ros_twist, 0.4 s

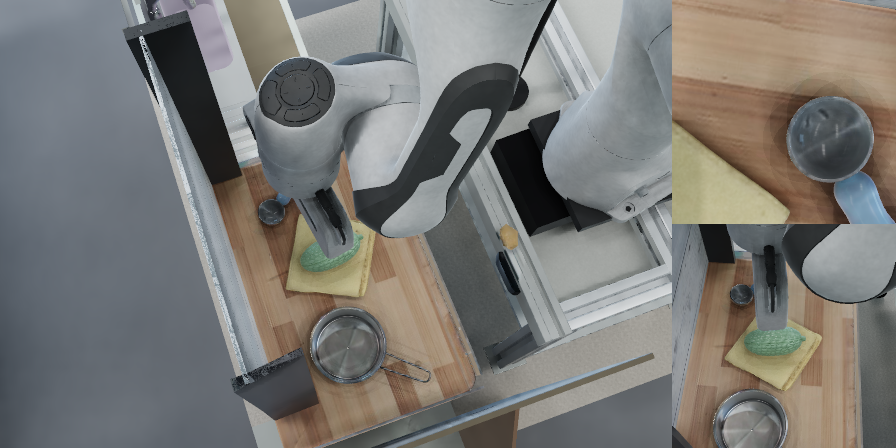R 403 -61 84, 3 -1 -100, 16 -99 1, 52. Camera 467 253 980, -10 -28 -95, -94 33 0

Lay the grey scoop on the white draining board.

twist: {linear: {x: -0.003, y: -0.046, z: 0.004}, angular: {x: 0.01, y: 0.01, z: 0.04}}
gripper: {position: 0.055}
